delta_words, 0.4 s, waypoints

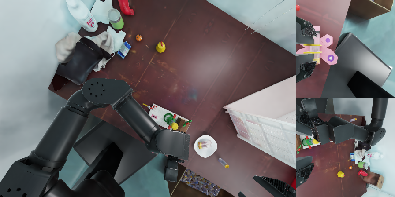R 236 286 -225, -54 70 46, 64 -1 77, 42. L 72 680 -292, -18 91 -38, -97 -9 25, 18. Camera 778, 0 100 -5, 100 0 0

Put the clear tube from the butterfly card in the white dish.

R right 3 up 9 near 10 tipaway 0 close 1 L right 53 up 28 away 2 tipnear 6 ccw 34 tipleft 14 close 5
